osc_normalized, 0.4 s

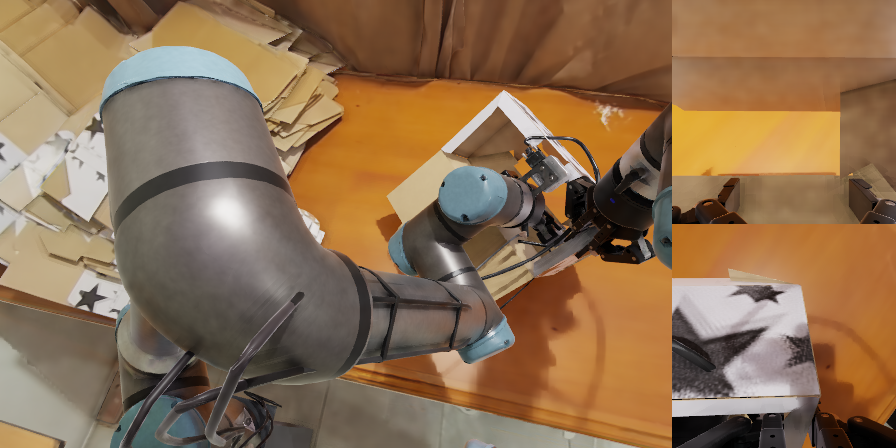R 386 -230 213, -1 2 -100, -81 -58 0, 21. L 506 -216 103, 43 -54 -72, -80 -60 -3, 88. Camera 75 13 772, 44 19 -88, 22 -97 -10

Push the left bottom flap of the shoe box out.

[0.000, 0.000, 0.000, 0.000, 0.000, 0.000, 1.00, -0.002, 0.049, 0.057, 0.000, 0.000, 0.000, -1.00]
